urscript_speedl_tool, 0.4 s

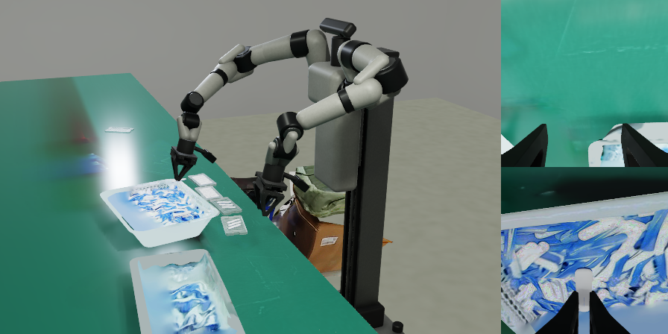R -242 713 1853, -27 96 -11, 36 -1 -93, 7. L 36 679 1518, -25 97 -8, 26 -1 -97, 47. Camera 839, 0 34 94, 100 0 0

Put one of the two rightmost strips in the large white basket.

speedl(in_tool([-0.064, 0.013, 0.056, 0.00, 0.03, 0.01]), a=5) # right
rq_move(249) # right
speedl(in_tool([0.000, 0.000, 0.000, 0.00, 0.00, 0.00]), a=5) # left
rq_move(119) # left
